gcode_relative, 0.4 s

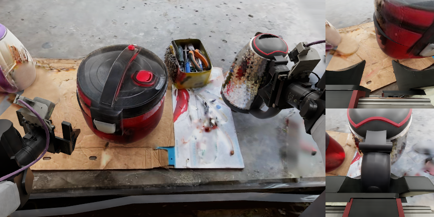R 416 -355 208, 89 18 -43, 18 -98 -5, 36. L 357 226 113, 90 -33 -30, -35 -94 1, 87. Camera -3 2 710, 58 -9 -81, -5 -100 7

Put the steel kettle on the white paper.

T1 G91 G1 X-24.7 Y52.3 Z-16.4 A-0.1 B0.2 C-0.9 S0.0
